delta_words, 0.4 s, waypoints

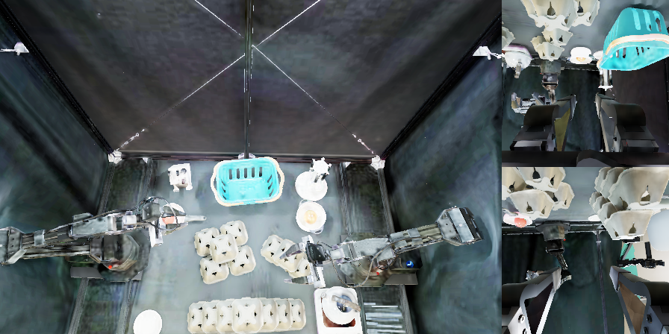R 127 1002 145, -91 38 -18, 16 -8 -98, 61. L -198 986 294, 88 42 20, -23 1 97, 22. Camera 1254, 2 90 44, 100 -2 0

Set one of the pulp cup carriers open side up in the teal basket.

R left 55 down 32 near 99 tipaway 1 ccw 8 tipright 25 L right 79 up 32 near 67 tipaway 3 cw 13 tipright 25
